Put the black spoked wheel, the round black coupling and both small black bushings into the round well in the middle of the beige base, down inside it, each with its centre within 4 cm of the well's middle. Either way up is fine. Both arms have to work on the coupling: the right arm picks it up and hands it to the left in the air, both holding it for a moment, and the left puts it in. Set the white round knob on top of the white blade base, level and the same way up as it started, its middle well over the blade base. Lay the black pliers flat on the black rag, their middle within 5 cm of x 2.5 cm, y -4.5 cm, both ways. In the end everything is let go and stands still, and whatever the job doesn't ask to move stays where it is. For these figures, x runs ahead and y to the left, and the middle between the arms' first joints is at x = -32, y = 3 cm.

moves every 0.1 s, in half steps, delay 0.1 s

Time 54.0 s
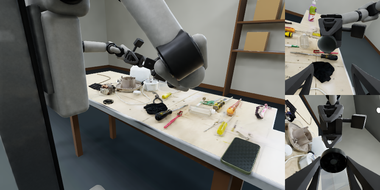C520 R511535449451493587535407512041e517512334 L500534457554517418425465443061e392507460

R481504503503494503490 L510498487
R492504503504498502490 L510500487
R495502502504498502490e480528506 L511498485
R492500503505498502490e475532506 L511498485
R489504504505498502490 L509500489
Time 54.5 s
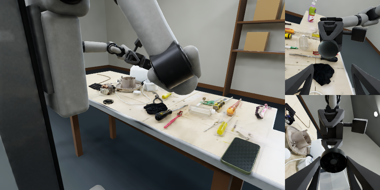C520 R509534449449489585536407510041e514517335 L501534455554517418425465443061e392507460

R483504503507496503490 L506500492
R488504503505496502490 L504498495
R492500503507496503490 L504498495
R494496504508498501490e475528517 L504498495
R498496504506500501490e478526510 L504498495
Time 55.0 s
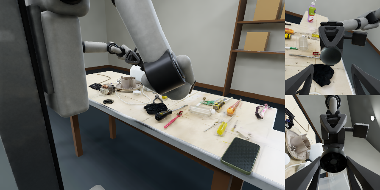C520 R506535450446484583537407506041e511521338 L502534455554517418425466443061e392508460

R495502502 L503500497
R491504500
R494502499
R496502500
R496504500
R496502500
hold
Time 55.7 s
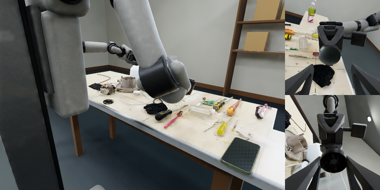C520 R506535450446483583537407505041e508523339 L502534455554517418425466443061e393508460

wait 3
L512498492
L521496487
L519496487
L514496493
L510498491
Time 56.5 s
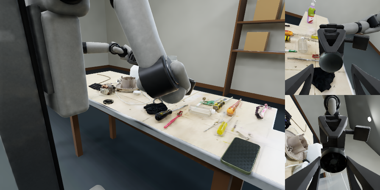C520 R506535450446483583537407505041e508524339 L505534452554517418425466444061e394509459

L509500489
L509500491
L509498491
L509498489
L507498490
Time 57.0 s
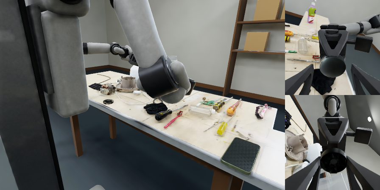C520 R506535450446483583537407505041e508524339 L507535450555517418425466443061e396510459

L505496494500500500470
L503496499502500501470
L500496500500500500482
L500496500501500498492
L500496500501500498492
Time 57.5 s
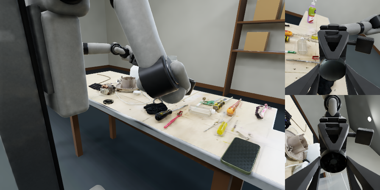C520 R506535450446483583537407505041e508524339 L508535449555518418426465443040e396510459

L500496500500500500492
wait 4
R500500500500500500517
R500500500500500500517
R500500500500500500513
hold
R507502490 L495502511502500501490
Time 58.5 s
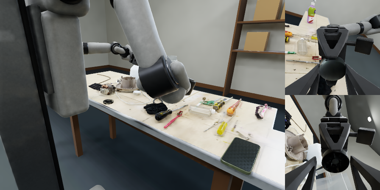C520 R506535450446483582537407505056e508524339 L508534448554518418425466443040e396510459

R513504480e493506492 L489502519
R520506474e492508488 L486500522504500502490
R523506473 L482504529505500502490
R520504474 L482504529
R519506478 L488502523504500502490
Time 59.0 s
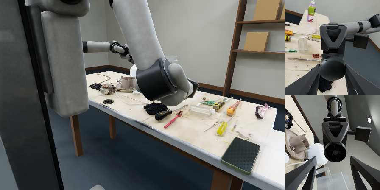C520 R507536446445483582537407505056e507524337 L506534451554519418425467443040e395508460

R524502480498502499500 L488506523506500505490
R527498479496502498500 L488508523510502507490
R534498478495502498500 L487510529515502507490
R534500478495502496500e509488489 L486512527515502507490
R534498478496500494500e510488491 L484512526514502508490
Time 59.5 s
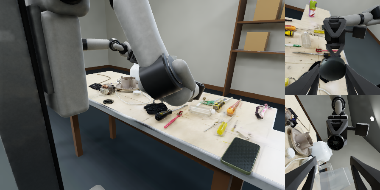C520 R512537440445487582536407509056e510521333 L503534457552528419425469441040e395505462

R529498480495500496500 L485510524512502508490
R527502484490500493500 L485510528514504508490
R527496488488500488500 L482514529516504509490
R532494492487500485500 L483514532517502510490
R529492493486500487500 L482514531516502509490
